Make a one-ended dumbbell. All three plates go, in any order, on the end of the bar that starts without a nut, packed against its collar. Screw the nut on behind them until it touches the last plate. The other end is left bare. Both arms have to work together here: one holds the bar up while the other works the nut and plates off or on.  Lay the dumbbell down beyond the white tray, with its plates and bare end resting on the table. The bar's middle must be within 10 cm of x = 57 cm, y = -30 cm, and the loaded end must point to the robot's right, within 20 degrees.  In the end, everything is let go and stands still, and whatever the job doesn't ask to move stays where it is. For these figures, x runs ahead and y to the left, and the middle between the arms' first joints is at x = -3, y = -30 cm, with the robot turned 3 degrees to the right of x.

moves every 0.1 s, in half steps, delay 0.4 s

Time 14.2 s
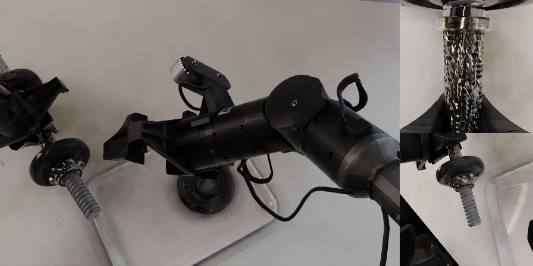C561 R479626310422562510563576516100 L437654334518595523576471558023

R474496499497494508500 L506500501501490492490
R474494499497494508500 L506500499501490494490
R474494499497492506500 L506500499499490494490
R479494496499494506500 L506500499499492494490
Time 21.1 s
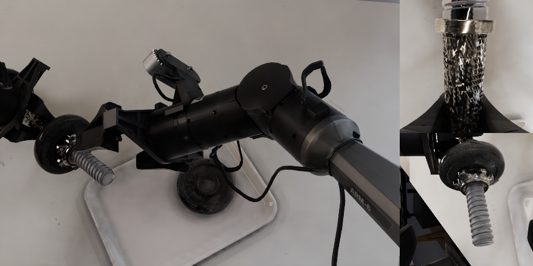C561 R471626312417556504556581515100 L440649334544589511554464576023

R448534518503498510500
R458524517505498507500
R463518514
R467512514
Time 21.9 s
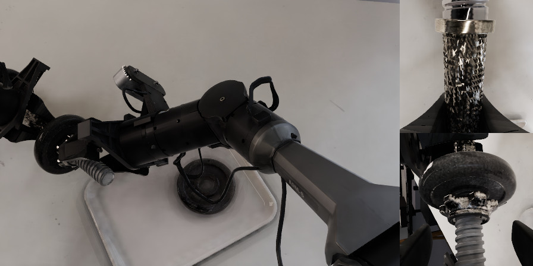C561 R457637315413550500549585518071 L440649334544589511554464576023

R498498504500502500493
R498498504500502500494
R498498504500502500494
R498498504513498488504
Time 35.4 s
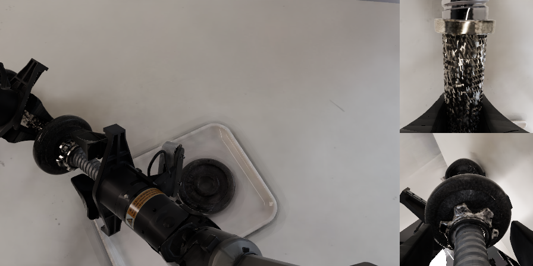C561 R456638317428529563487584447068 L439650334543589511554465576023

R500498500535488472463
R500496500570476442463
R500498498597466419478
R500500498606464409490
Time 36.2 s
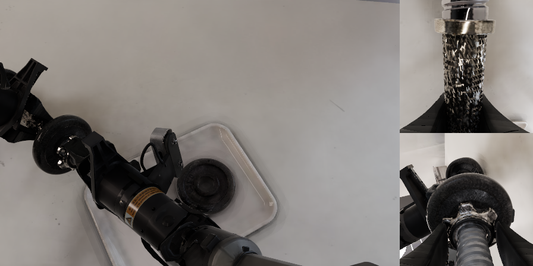C561 R456637317428529564527596487043 L439650334543590511554465576023

R500502498610462405490
R500502498610462405490
R500502498610462405490 L504500498
R500502498608462407490 L504500498
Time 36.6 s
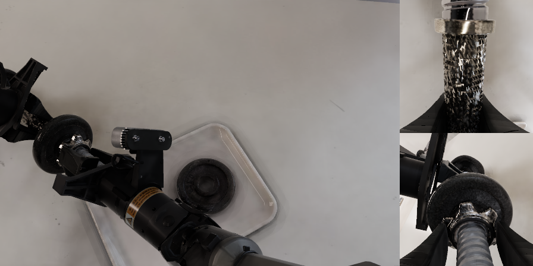C561 R457637317428528564565559548043 L439650334543590511554465576023

R500502498608462407490 L504500496
R500504496608462407490 L504500496
R500502496610462405490 L504500496
R500502498610464405490 L504500496
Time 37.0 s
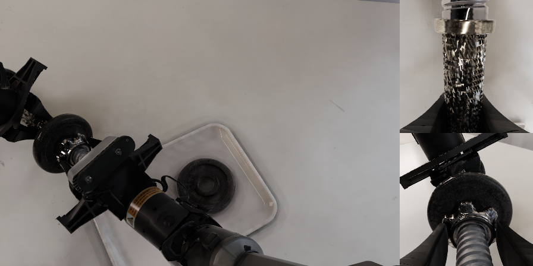C561 R457637317428527564562484577042 L439650334543590512553464577023

R500502498608464407490 L504500496
R500502500606464407490 L504500496
R500500500606464409490 L504500496
R500500500606464409490 L504500496
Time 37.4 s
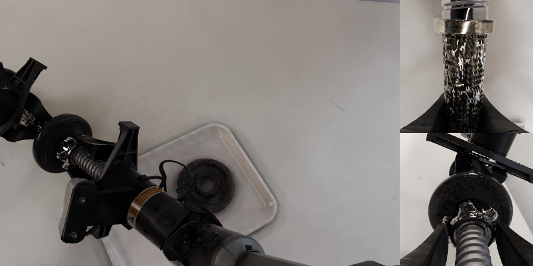C561 R457637317427527563517419556042 L439650334543590512554464577023

R500500500537488468528 L504500496
R498500500469512528528 L504500496
R500500500416530574517 L504500496
R502504498395536588500 L496502500
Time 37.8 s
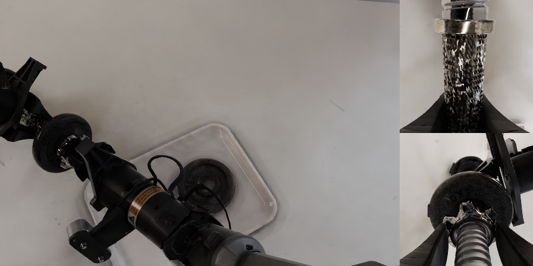C561 R457637317427528562463407498042 L439650335543590512553464577023

R500506498390538593500
R502506498390538593500 L496502500
R500508498390538593500
R500508498390536593500
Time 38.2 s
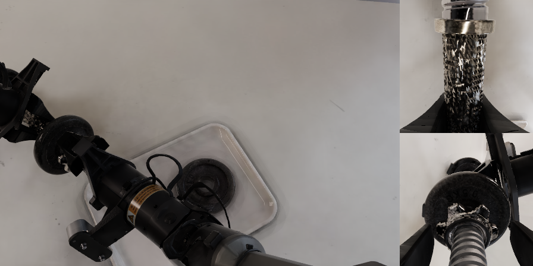C561 R457636317427527563487404526068 L440650334543590511555464576023

R500508496390536593500
R500508496390536593500
R500508496392536593500
R500508496392536593500
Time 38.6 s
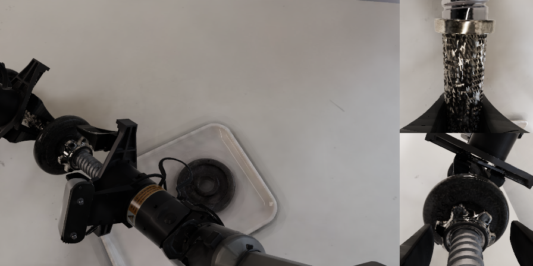C561 R457636318428527564542443571068 L440650334543590511555464576023

R500508496392536593500
R500510496392536593500
R500510496392536593500
R499508494392536593500
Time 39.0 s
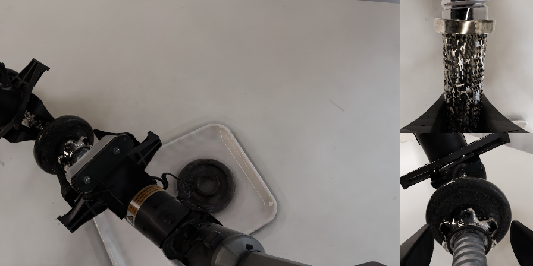C561 R457636318428527564569520570068 L440650334543589511555464576023

R500510496392536593500
R500510496392538593500
R500510496461514533463
R502510498531490472463
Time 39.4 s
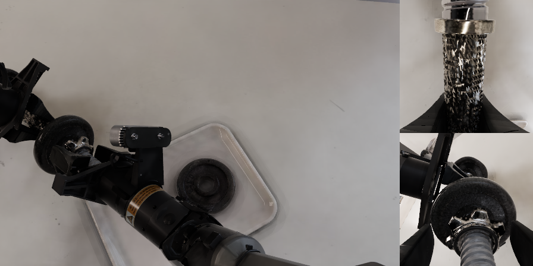C561 R457636317428527564551583522068 L440650334543589511555464576023

R502508498582472428478
R500500500603466414487
R500500498608464409487
R500500498610462407487
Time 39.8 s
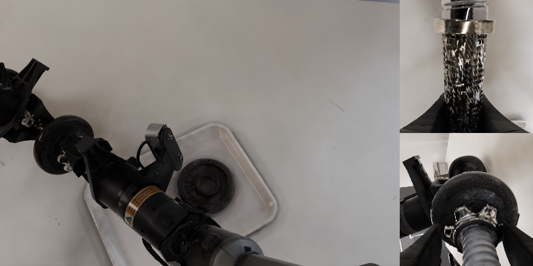C561 R457637317428529563529595489046 L439650334544589511554464576023

R500500500610462407490
R500500498610462407490
R500500498610462407490
R500500498610462407490
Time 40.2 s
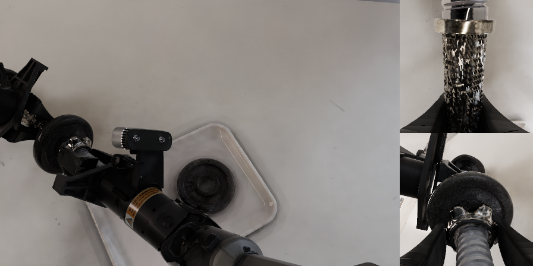C561 R457637317428528564565560547046 L439650334544589511554464576023

R500500498610462407490
R500502498610462407490
R500502498610462405490
R500502498610462405490
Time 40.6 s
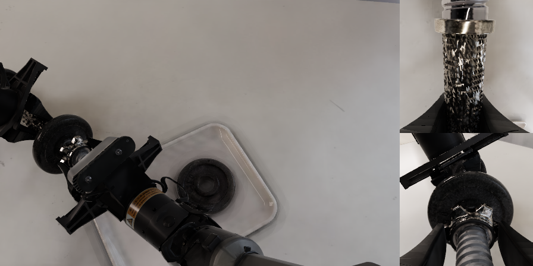C561 R457637317428528563562485577046 L439650334543589511554464576023

R500502498610462405490
R502502498610464405490
R500502498610464405490
R500502498610464405490 L504500498
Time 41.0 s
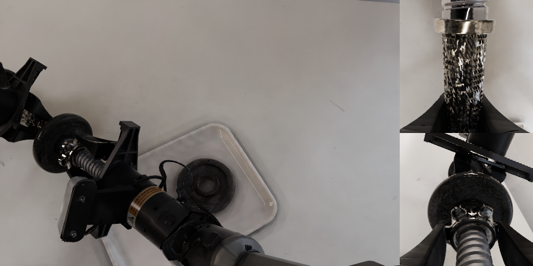C561 R457637317427527563519420557046 L439650334543589512553464577023

R500504498573474435524 L504500498
R500502498538486465524 L504500498
R500504498511496491516 L504500498
R502506498
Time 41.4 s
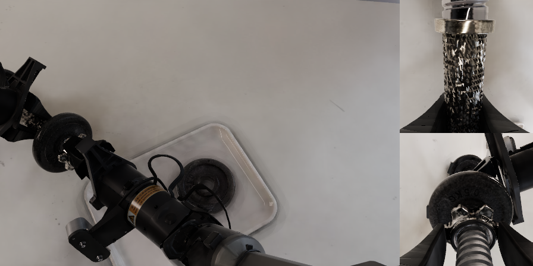C561 R457636317427527563464407498046 L439649334543589512552464577023

R502504498
R502504498
R502506498
R502504498
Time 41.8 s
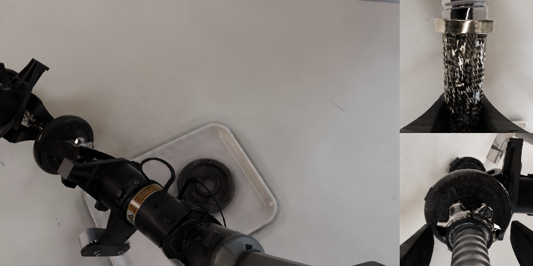C561 R457636317427527563451415481069 L440650334543590511555464576023

R502504498
R502504498
R502504498
R502506498
R500504498
R500504498
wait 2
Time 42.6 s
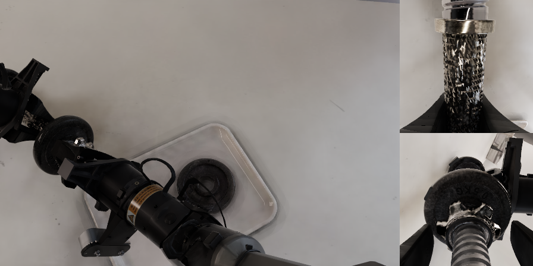C561 R457636317427527563452415480069 L440650334543590511555464576023

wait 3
R500502500465512528500
R500502500430524558500
R500502500403532581500
R500502500394536591500
R500502500390536593500
R500504500390536593500
R500502498392536593500
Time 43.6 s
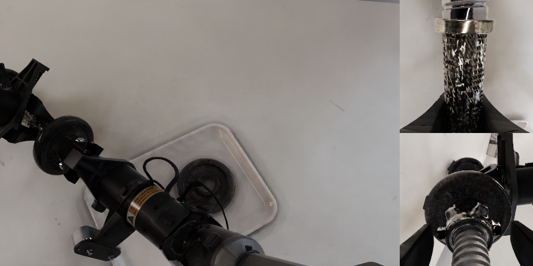C561 R457636317427527563474404510069 L440650334543589511555464576023

R500502498392536593500
R500500498392536593500
R500498500392536593500
R500498498394536593500
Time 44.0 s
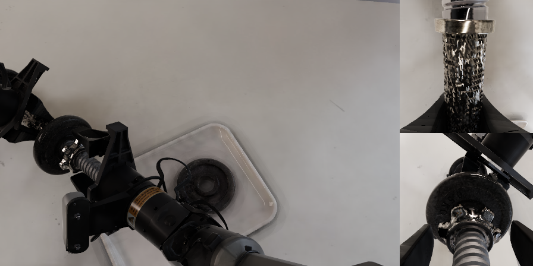C561 R457637317428527563530429564069 L440650334543589511555464576023

R498498498394536593500
R498496498394536593500
R498496500394536593500
R500496500394536593500
